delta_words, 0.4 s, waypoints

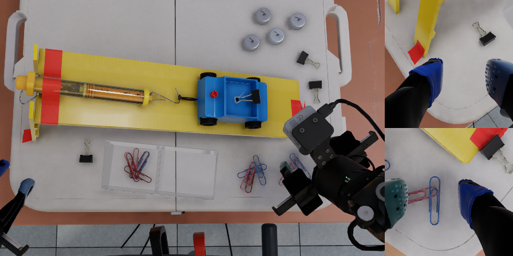R 144 605 50, -25 91 34, 80 -1 60, 39. L -252 544 20, 42 68 61, 82 0 -57, 37. Camera 638, -2 99 16, 100 2 0

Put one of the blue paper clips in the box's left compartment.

R left 2 down 6 ccw 1 open 1 L right 0 open 1
